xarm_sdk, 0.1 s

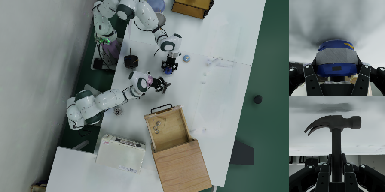R 639 2 112, 84 2 -54, -1 100 2, 21. L 634 146 24, 4 -71 -70, 100 5 1, 72. Camera 503 -193 1554, -1 5 -100, 97 25 0
right.set_servo_cartesian([638.9, 2.1, 111.8, 178.1, 57.1, 179.1])
right.set_gripper_position(201)
left.set_servo_cartesian([634.0, 146.5, 23.9, 179.4, 45.2, 92.5])
left.set_gripper_position(694)

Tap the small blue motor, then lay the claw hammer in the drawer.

right.set_servo_cartesian([627.3, -26.9, 165.3, 165.6, 54.5, 153.8])
right.set_gripper_position(4)
left.set_servo_cartesian([631.0, 146.8, 22.9, 180.3, 45.0, 93.3])
left.set_gripper_position(316)
